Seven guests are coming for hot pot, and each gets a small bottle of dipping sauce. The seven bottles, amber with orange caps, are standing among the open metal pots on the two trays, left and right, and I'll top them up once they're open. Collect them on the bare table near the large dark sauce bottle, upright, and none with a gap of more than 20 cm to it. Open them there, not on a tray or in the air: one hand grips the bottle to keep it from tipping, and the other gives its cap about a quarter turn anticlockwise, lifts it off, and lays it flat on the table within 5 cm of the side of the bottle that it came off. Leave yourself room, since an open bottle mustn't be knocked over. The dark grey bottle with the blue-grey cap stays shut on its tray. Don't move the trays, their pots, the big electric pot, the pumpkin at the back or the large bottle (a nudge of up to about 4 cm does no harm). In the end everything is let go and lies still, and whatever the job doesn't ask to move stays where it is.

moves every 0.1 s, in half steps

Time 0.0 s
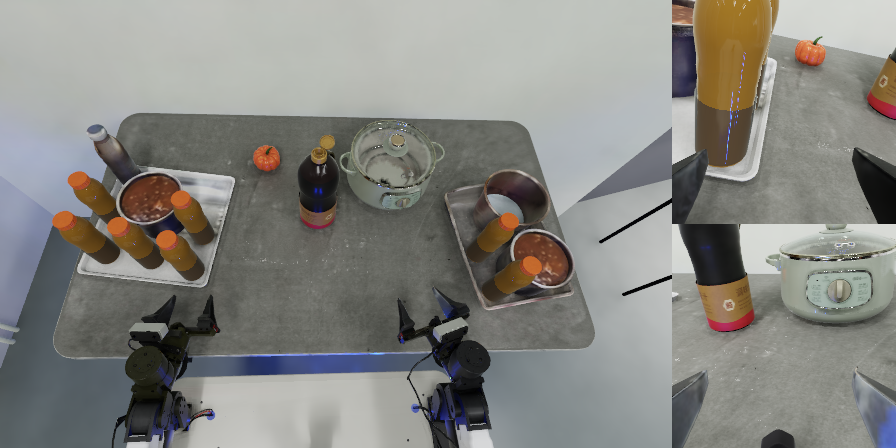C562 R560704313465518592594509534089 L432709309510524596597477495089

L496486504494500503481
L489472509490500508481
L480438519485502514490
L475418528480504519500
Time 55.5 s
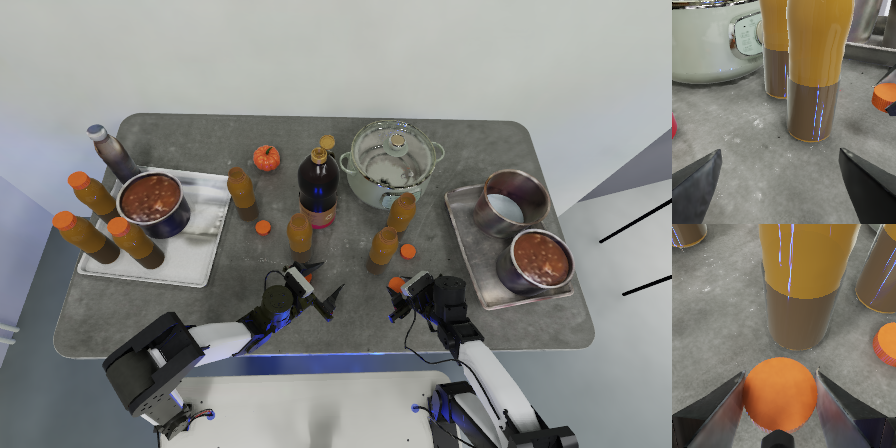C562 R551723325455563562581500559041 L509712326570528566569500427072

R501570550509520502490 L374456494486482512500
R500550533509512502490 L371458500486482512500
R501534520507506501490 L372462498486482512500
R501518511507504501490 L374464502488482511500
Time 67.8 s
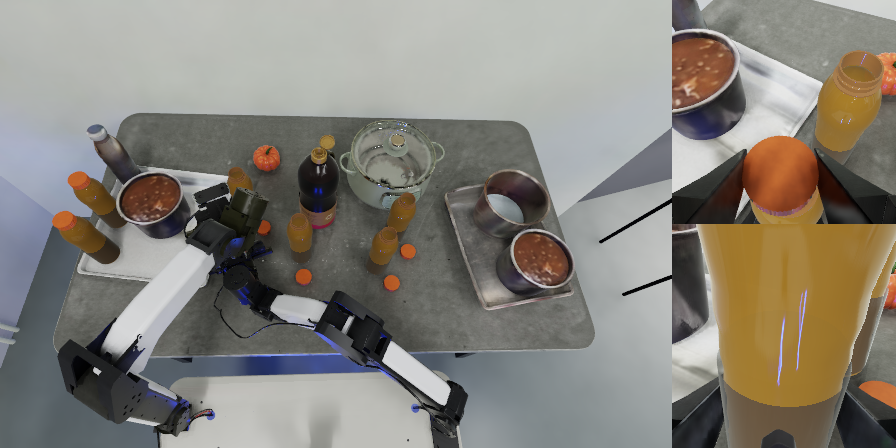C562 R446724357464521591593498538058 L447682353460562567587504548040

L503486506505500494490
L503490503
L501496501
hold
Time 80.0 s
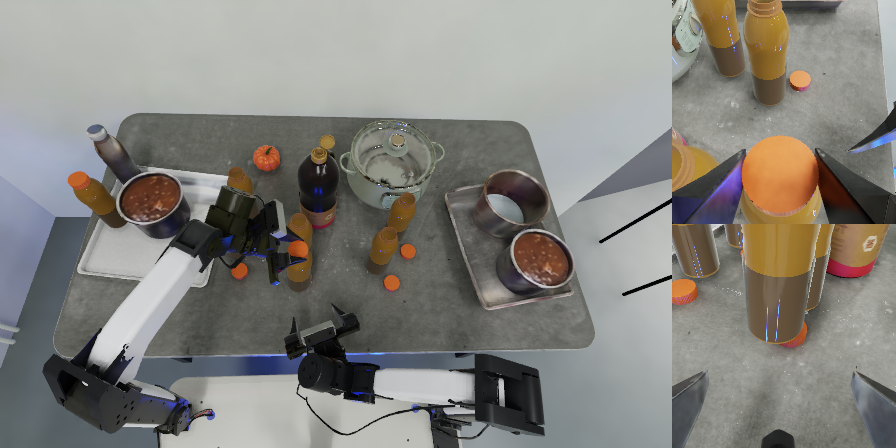C562 R503715304471545584594497534088 L497679326576564511516498401041

R607514513526510513500 L619478475502546491490
R600508509525510511500 L612486474501544493490
R585502504522508512500 L605492473501542493490
R557500511516504509500 L581506476500534492490
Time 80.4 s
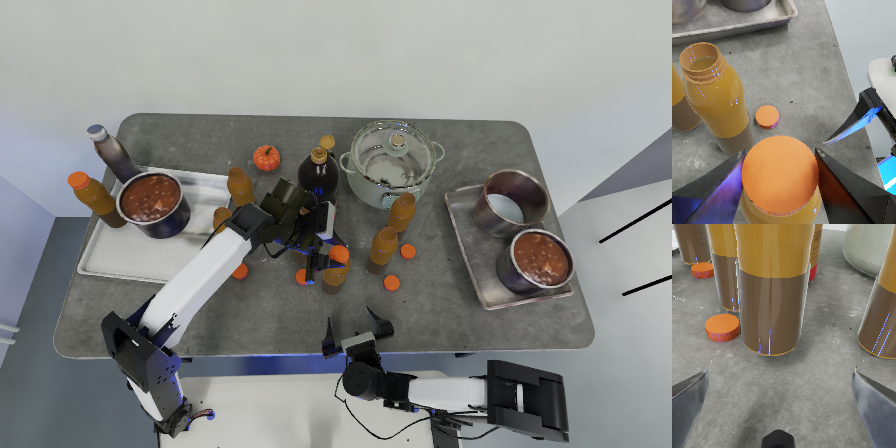C562 R522718306474531591596497529088 L518681324577564492491498400041

R537500522510504507500 L560518478500526492490
R504502547506500505500 L532522486498516493490
R482510565 L518520492502510491490
R470510570502494504500 L510510495502506491490
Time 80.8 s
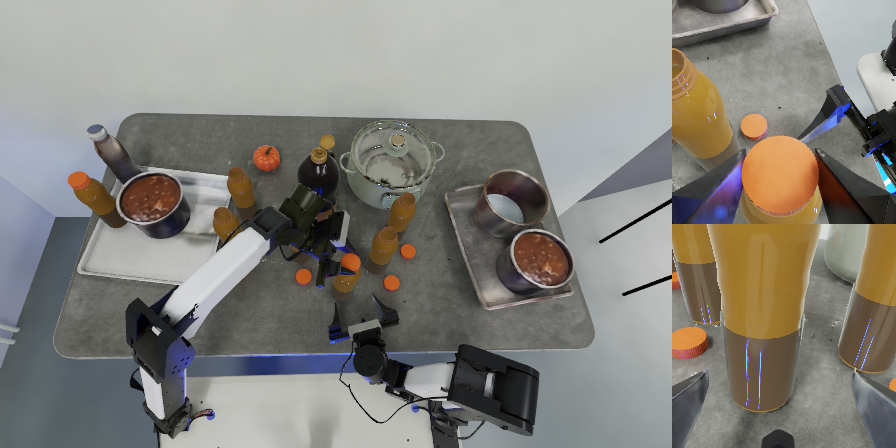C562 R524720316476528593597497525088 L523687322576563485483497401041

R468508568502494504500 L507508495501504493490
R474506552500494503500 L503508494
R481504536 L501506496
R487504523 L500506497
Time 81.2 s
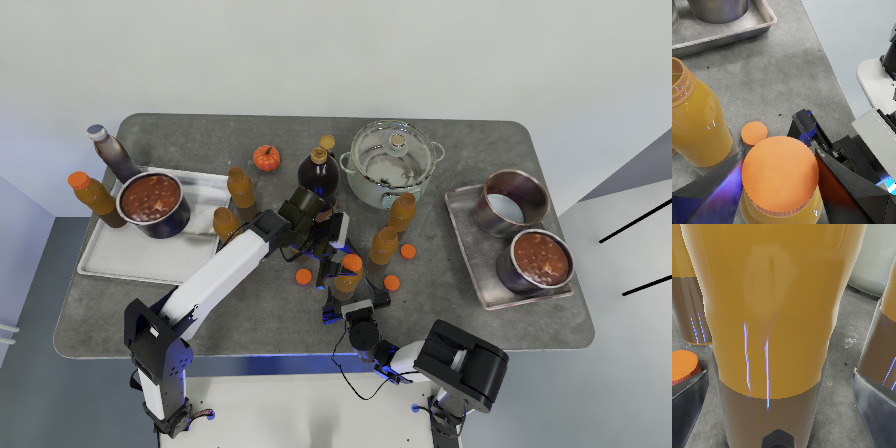C562 R521722326475527593596498526088 L524687322578560485482499402041

R491504516 L500506497
R493502507 L500506497
R494502500 L500506497
R496502499 L500506497
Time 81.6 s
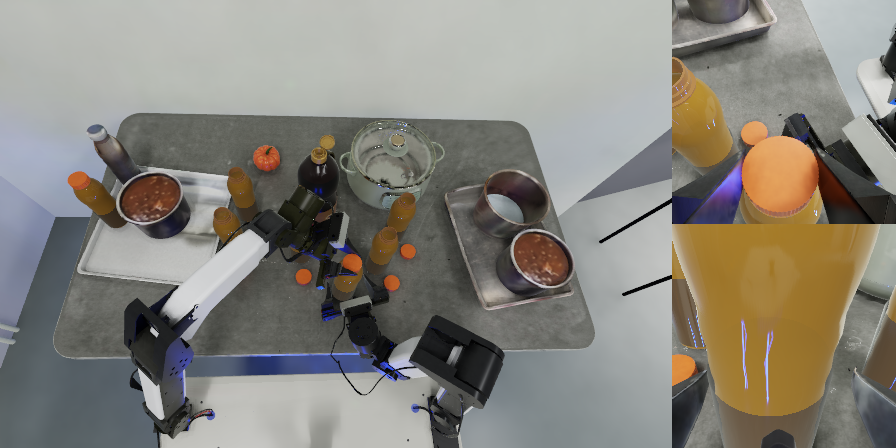C562 R520722327475527593596498527088 L524687322578560485482499402041

R496502499 L500506497
R496500499 L500506497
L499506499
L499506499
L499504499
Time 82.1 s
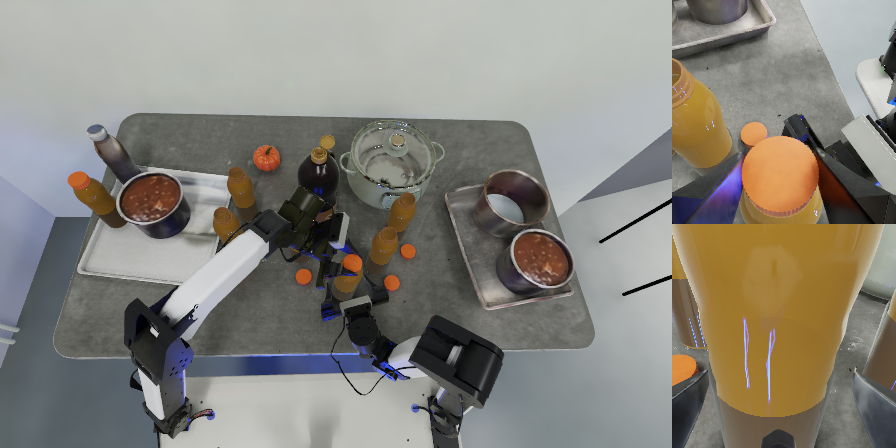C562 R520722327474527593596498527088 L524687322578560485482499402041

L499504499
L499504499
L499504499
R500500500500500500460 L497502500
